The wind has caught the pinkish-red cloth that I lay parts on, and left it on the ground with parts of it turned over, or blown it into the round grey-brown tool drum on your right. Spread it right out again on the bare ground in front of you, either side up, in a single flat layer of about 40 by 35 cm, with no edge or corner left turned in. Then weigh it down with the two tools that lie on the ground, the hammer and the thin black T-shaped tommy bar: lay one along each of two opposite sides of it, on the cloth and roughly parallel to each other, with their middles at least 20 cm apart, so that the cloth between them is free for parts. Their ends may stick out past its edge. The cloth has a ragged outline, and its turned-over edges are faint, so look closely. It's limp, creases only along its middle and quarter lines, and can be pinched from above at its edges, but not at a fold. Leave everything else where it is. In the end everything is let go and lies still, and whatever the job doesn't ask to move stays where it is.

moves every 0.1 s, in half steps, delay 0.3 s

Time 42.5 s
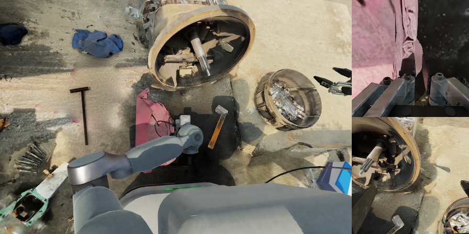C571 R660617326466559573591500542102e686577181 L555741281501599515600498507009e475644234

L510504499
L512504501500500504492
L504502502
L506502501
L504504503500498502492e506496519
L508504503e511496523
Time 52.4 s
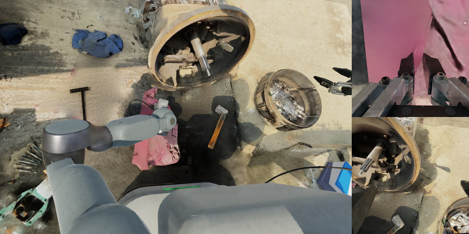C571 R660617326466559573591500542102e686577181 L524750304493597522599510488012e460627254

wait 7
L496476500499500490490
L492450501498500480490
L481440508497500476490
L481442510499500474490
L469450510499500472490
L463458509496500470490
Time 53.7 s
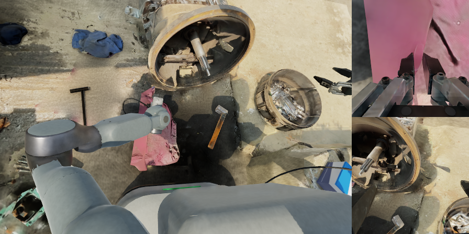C571 R660617326466559573591500542102e686577181 L521743304504598520599499488011e451622251

L463472509497500476490
L469482510500498482490
L475490507500498484490e475468495
L475492507498500486491e480468500
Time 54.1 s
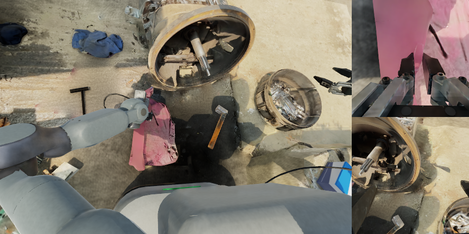C571 R660617326466559573591500542102e686577181 L515736305521596518597481488011e439613247

L468498506499500488491
L468502506499500488491
L464504504499500490491
L466504504499500490491
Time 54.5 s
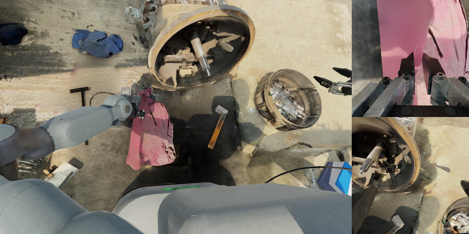C571 R660617326466559573591500542102e686577181 L510733306535592517594467489011e433607244

L468504504499498490491
L466508504497498490491e495486507
L468512502497500490491e499488510
L462514505499500490491
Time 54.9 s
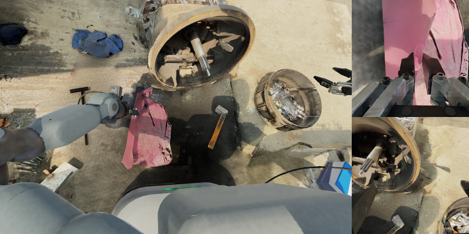C571 R660617326466559573591500542102e686577181 L505733307542589517591460489011e431605243

L460516505499500492491
L459516507499498492491
L468514504
L470520504500498496491
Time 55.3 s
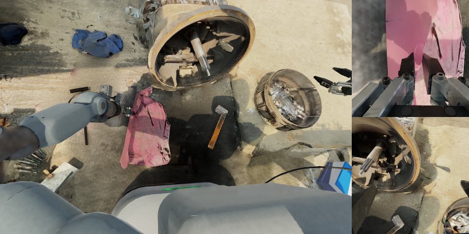C571 R660617326466559573591500542102e686577181 L501734307550585515586451489011e431603243

L474520503499500492491e512506517
L474522501497500492491e515506520
L474522501497500494491
L473524495497500494491
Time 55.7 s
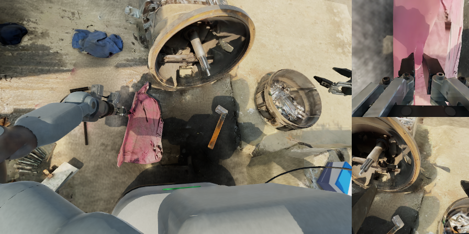C571 R660617326466559573591500542102e686577181 L496736308556582515583445490011e432604244

L475524493498500496492
L475526493498500500492
L483528490498500498492
L497520488497502494492
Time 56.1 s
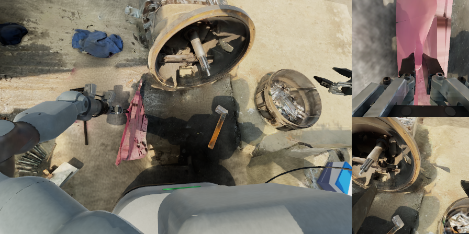C571 R660617326466559573591500542102e686577181 L493737310562577515578439491010e434606247

L493518495500500496492
L494514497500500496492
L496512497e516510514
L494512499498500496492e516508516
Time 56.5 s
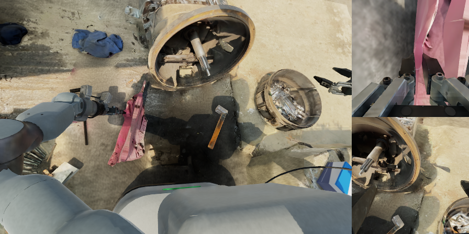C571 R660617326466559573591500542102e686577181 L489740309564576514577437491010e437609248

L496512498
L494512501500500496492
L496510498
L494514499500500496492
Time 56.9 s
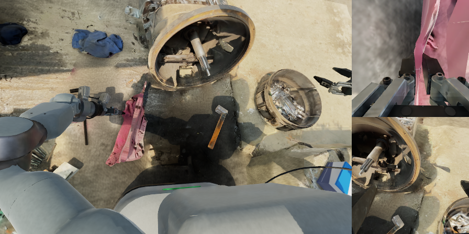C571 R660617326466559573591500542102e686577181 L488742309566574514575434491010e439611250

L494512497
L492514497500500498492
L494512497500502496492
L496512497
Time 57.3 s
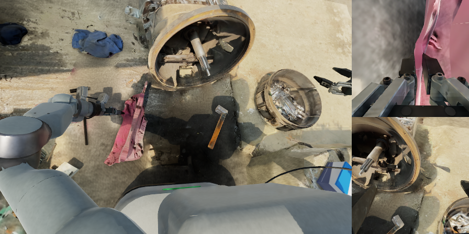C571 R660617326466559573591500542102e686577181 L488743309569571514572432492010e442614251

L496510497
L498506496
L500506496
L500506496
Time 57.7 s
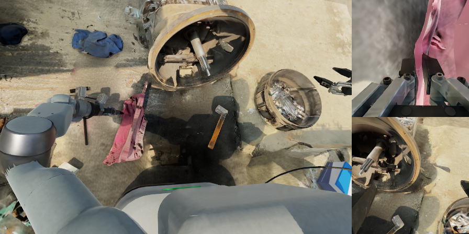C571 R660617326466559573591500542102e686577181 L487745309571569513571430491009e446616252

L502504496
L502502496
L502502496
hold
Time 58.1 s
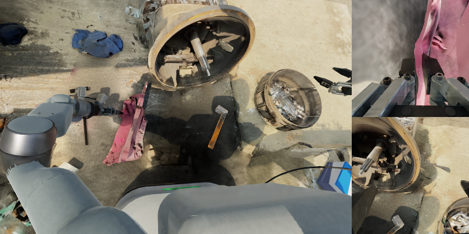C571 R660617326466559573591500542102e686577181 L486745309570570514571430491009e446617252

hold
hold
hold
hold
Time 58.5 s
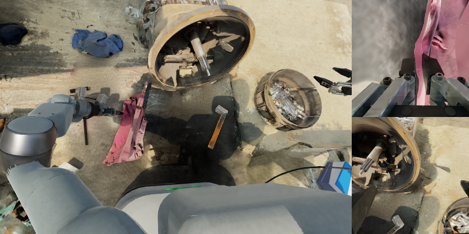C571 R660617326466559573591500542102e686577181 L487745309570570513571430491009e446617252

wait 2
L492500501
L486500502
L482500504
L482498504
L483498506
L483498506
L485500506
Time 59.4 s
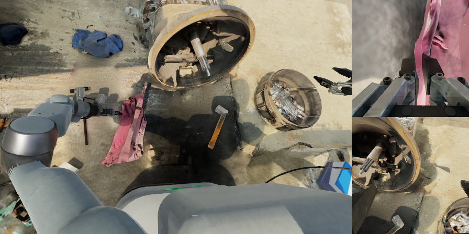C571 R660617326466559573591500542102e686577181 L485745309571570513571430491009e447617252

L487498506
L487498506
L485498508
L483498508
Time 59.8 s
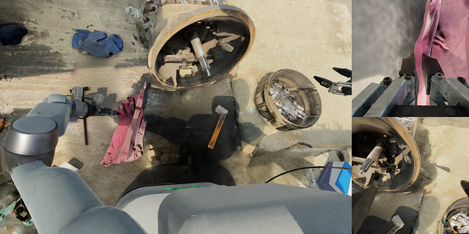C571 R660617326466559573591500542102e686577181 L483745309571570513571430491009e447618252

L483498508
L483498506
L485500506
L485500506
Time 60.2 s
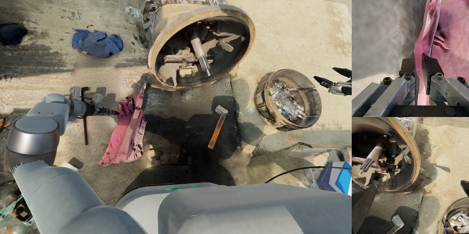C571 R660617326466559573591500542102e686577181 L481745309571569513571430491009e448619253

L483500506
L485498506
L489500505
L491500505
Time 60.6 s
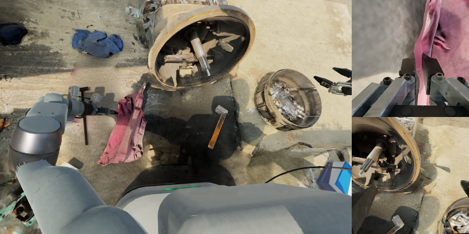C571 R660617326466559573591500542102e686577181 L480745309571569513570429491009e449619253

L491500505
L491500505
L491500505
L491500505
L495500505
L496498502
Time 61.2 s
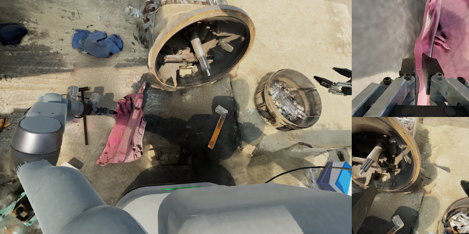C571 R660617326466559573591500542102e686577181 L479745309571569513570430491009e449619253

L498498502
hold
hold
hold
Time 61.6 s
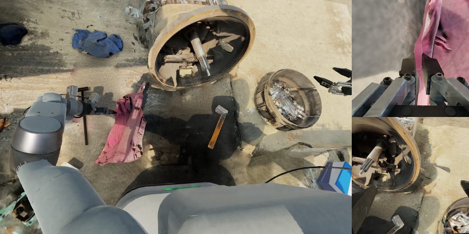C571 R660617326466559573591500542102e686577181 L478745310570570513571430491009e449619253

hold
L500500502500500500531
L500500502500500500531
L504500500500500500525
L510498499500500498509
L506496501
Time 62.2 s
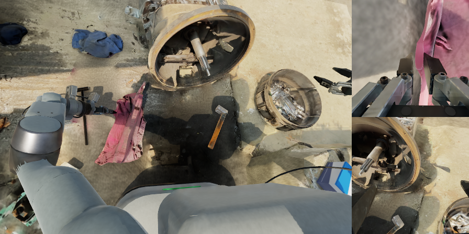C571 R660617326466559573591500542102e686577181 L477745310570571513572431491031e449619253

L502496504
hold
hold
L498460498499498512500
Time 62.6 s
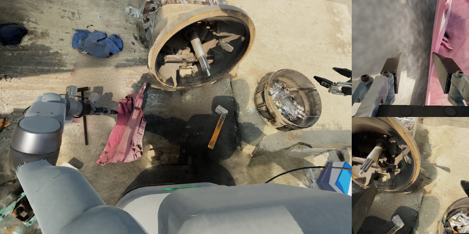C571 R660617326466559573591500542102e686577181 L477745310570570513571430491039e448619253

L492420497499498526500
L529398488501500528500e377358446
L578406478501502528500e415388450
L600420462499504526500
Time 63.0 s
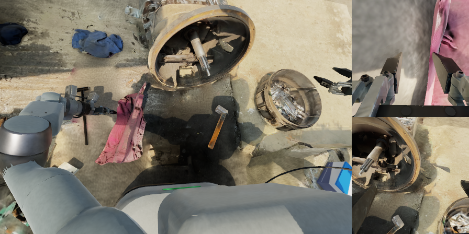C571 R660617326466559573591500542102e686577181 L473743309564576514577437494039e442613251

L600428460501504524500
L575454469500502516500
L554468479501502508500
L529480486501500508500
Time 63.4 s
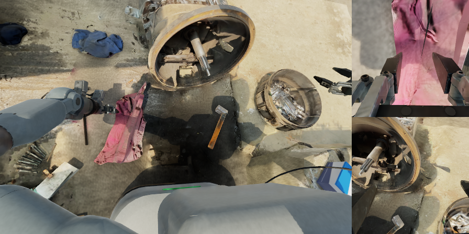C571 R660617326466559573591500542102e686577181 L482727305540590515592460495039e425592242

L527482489501500508500e499486508
L529482488501500508500e501486512
L528484484499502510500
L523488487499502506500
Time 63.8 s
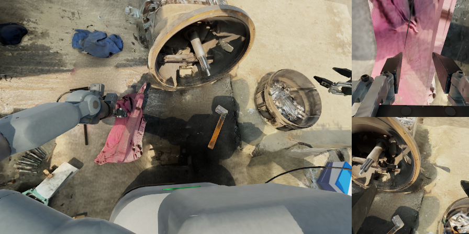C571 R660617326466559573591500542102e686577181 L490722301534593515594466495039e424589240

L525488489500502504500
L521488487501500508500
L528486484501500506500
L530486484501500506500
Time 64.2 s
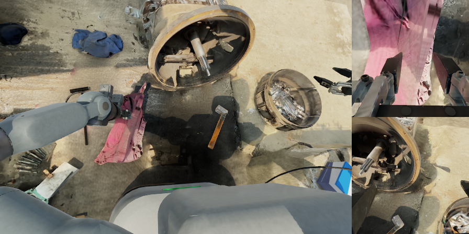C571 R660617326466559573591500542102e686577181 L493720299529595514596472495039e424587242

L526486485501500508500
L531486486501502506500
L527486489500500504500
L517490494
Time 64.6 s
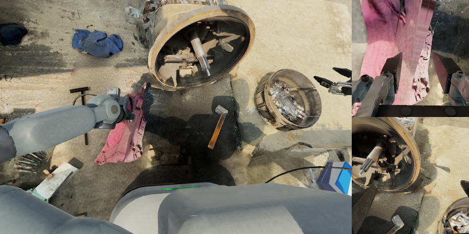C571 R660617326466559573591500542102e686577181 L497718296522596515597478496039e424588243

L517492494500500504500
L515492494
L521490493500502504500
L513492494
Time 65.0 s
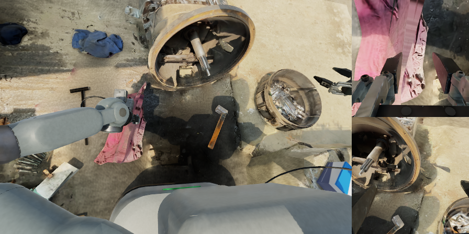C571 R660617326466559573591500542102e686577181 L501716294518597515598482496039e425589244

L517492494500500502500
L511492495500500504500
L516492496
L514494496500500502500
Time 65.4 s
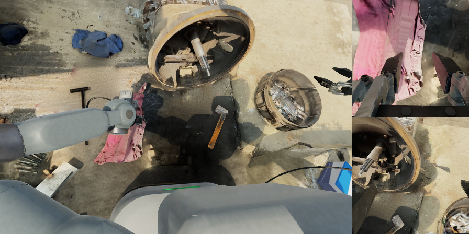C571 R660617326466559573591500542102e686577181 L503715292516598515599485496039e426589246

L510494497
L512494497500500502500
L510494497
L512494497500500502500
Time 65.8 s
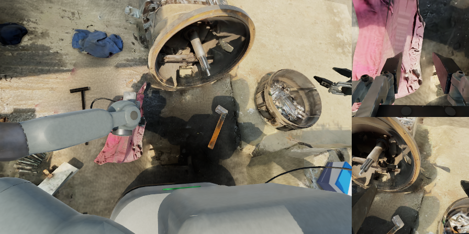C571 R660617326466559573591500542102e686577181 L505714291513598514599487496039e427590247

L510496497
L512494497502500502500
L508494497
L511496495500500502500
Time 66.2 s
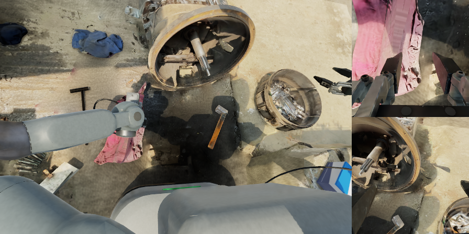C571 R660617326466559573591500542102e686577181 L507713290511598514599489496039e428591248

L509496495e508500515
L509498495
L502500498
L502500498
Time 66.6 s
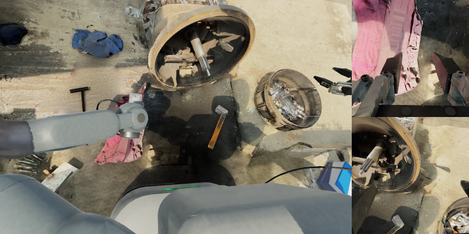C571 R660617326466559573591500542102e686577181 L508712290510598515600491496039e429591249

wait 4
L502520496498500504500e512514513
L504570485497498512500e538546532
L508626467496498521500e568584544
L512650448497498525500e587604538
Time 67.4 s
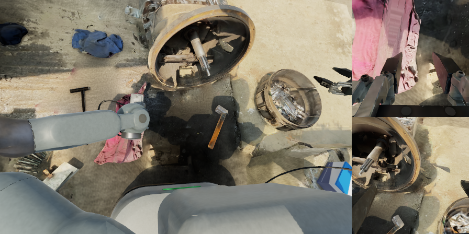C571 R660617326466559573591500542102e686577181 L509712289509598515600491496039e431592251

L518634445499498522500e587598524
L513590458500500514500e562568511
L502540480501500506500e526528501
L492510497
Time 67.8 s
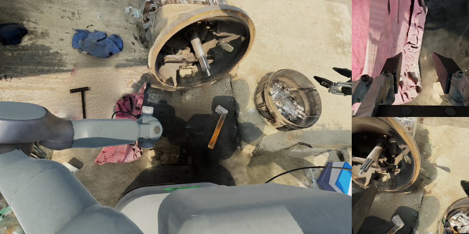C571 R660617326466559573591500542102e686577181 L514738282494599515600506498039e443607259

L494502501
L496502500
L496502500
hold
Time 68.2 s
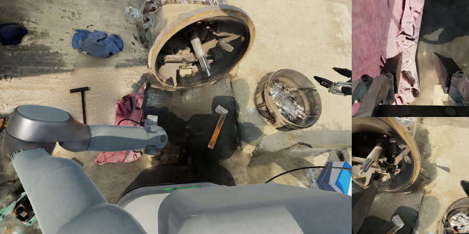C571 R660617326466559573591500542102e686577181 L514743279492599515600508498039e449613260

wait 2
L498504500
L498508500
L498510500
L500508498
L502508498
L504510498
L502510500
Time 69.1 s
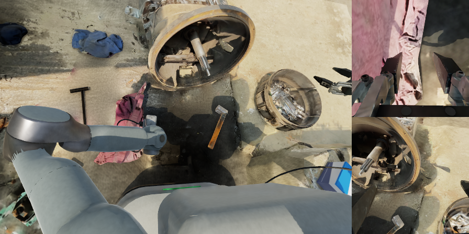C571 R660617326466559573591500542102e686577181 L513744280492599515600509498039e449613259

L500510500
L502510500
L504510500
L502510500
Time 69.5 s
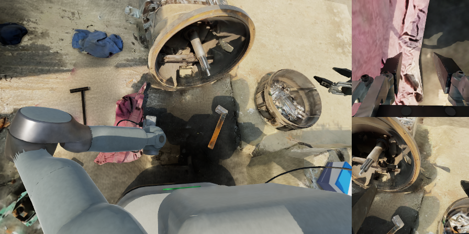C571 R660617326466559573591500542102e686577181 L513746279492599515600509498039e450614259

L502510500
L502510498
L504510500
L502510500
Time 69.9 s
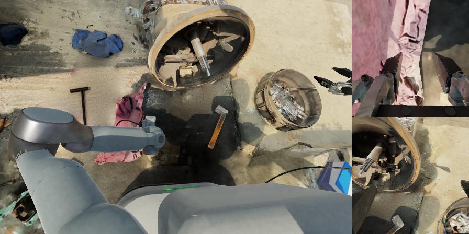C571 R660617326466559573591500542102e686577181 L512748280492599515600509498039e450615259

L502508500
L502508500
L504510500
L504510500
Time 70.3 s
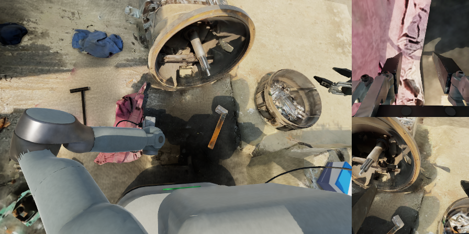C571 R660617326466559573591500542102e686577181 L512750279492599515600509498039e451616259

L504510498
L500500500
L500500500
L500498500
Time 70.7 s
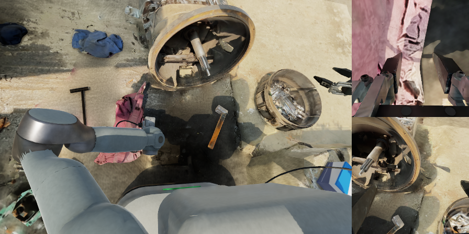C571 R660617326466559573591500542102e686577181 L512751280492598515600509498040e452617259

hold
L500496498
hold
L500498500500500500461
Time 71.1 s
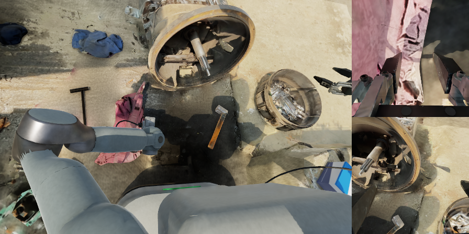C571 R660617326466559573591500542102e686577181 L512751280492599515600509498040e452616259

L502498500500500500461
L502498500500500500472
L502500500500500500491
L502500502500500500492
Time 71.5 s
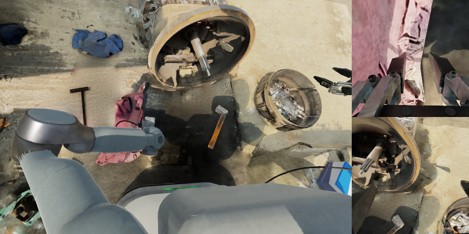C571 R660617326466559573591500542102e686577181 L512751279492599515600509498020e451616259

L502500502500500500492
L500500502500500500492
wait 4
L512496499
L524494499
L534492498
L534490498
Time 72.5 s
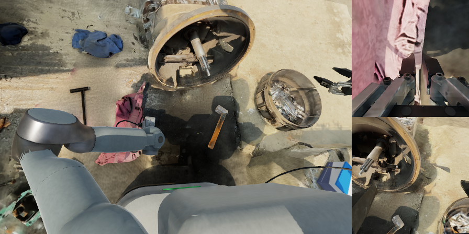C571 R660617326466559573591500542102e686577181 L512751280491598515600509498009e452616259

L530492496
L532496496
L532498496500498498492
L532500496500496498492
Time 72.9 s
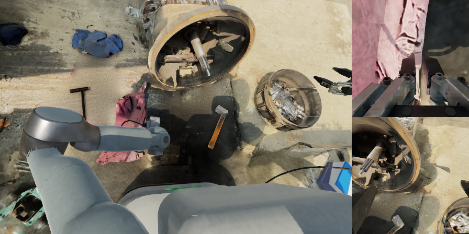C571 R660617326466559573591500542102e686577181 L518749280491598515600509498009e455618260

L530500496
L530500496500496498492
L530500496
L528502497500496500492
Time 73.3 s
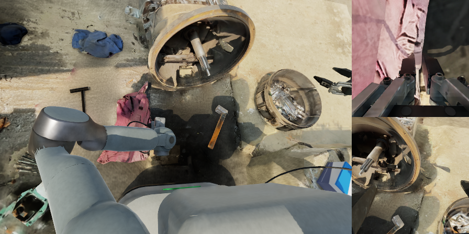C571 R660617326466559573591500542102e686577181 L524749279492599515600509499009e458620261

L532502496500496498492
L530502496
L526502497500496498492
L530500496
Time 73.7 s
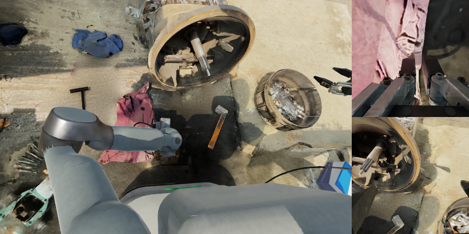C571 R660617326466559573591500542102e686577181 L530749279492599515600508501009e462622262

L530500496500496500492
L532502496500494498492
L530502496
L526502497
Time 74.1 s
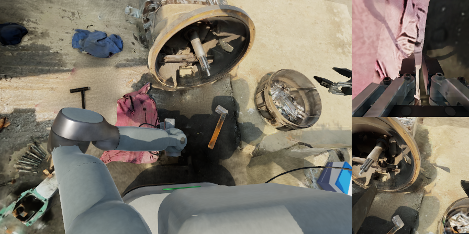C571 R660617326466559573591500542102e686577181 L535749278493599515600507503009e466624262

L528502497500496498492
L526502497
L524502497500496500492
L524502497
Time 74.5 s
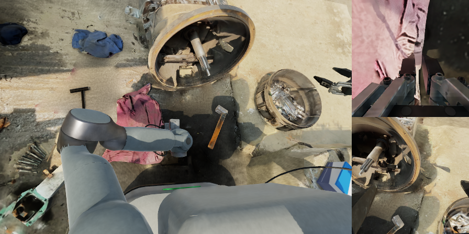C571 R660617326466559573591500542102e686577181 L542749278494599514600506506009e470626263

L522502495500496498492
L516502496
L514502496
L516500498
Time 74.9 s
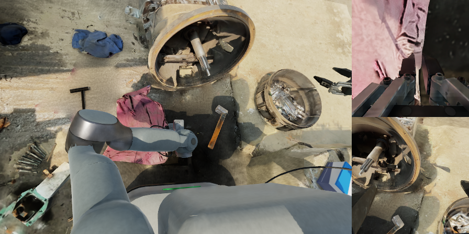C571 R660617326466559573591500542102e686577181 L546749278493599515600506507009e474628263

L514500498
L514500496500496500492e507514487
L514502496e504514483
L513502494
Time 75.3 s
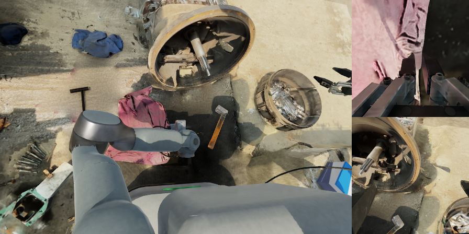C571 R660617326466559573591500542102e686577181 L549749278494599515600505508009e476629262

L512500497
L510500497
L512500497500498498492
L512502499
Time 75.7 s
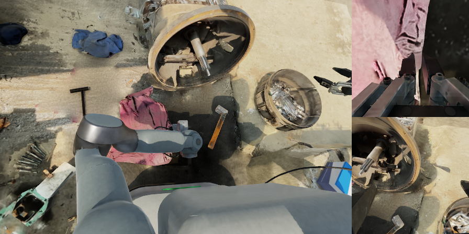C571 R660617326466559573591500542102e686577181 L551750277493599514599505510009e477631261

L512502499
L512500497
L512500497e503512488
L512500497500498498492e504512485
